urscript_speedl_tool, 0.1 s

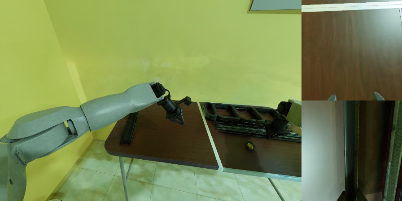R 703 568 507, 1 100 0, 22 0 98, 7. L 158 420 487, 63 77 -13, -20 -1 -98, 30. Base. Camera 583, 0 52 86, 100 1 0

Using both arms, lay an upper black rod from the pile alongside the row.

speedl(in_tool([0.000, 0.000, 0.000, 0.00, 0.00, 0.00]), a=5) # right
rq_move(197) # right
speedl(in_tool([0.000, 0.000, 0.000, 0.00, 0.00, 0.00]), a=5) # left
rq_move(169) # left
set_base([0.000, 0.000, 0.00])
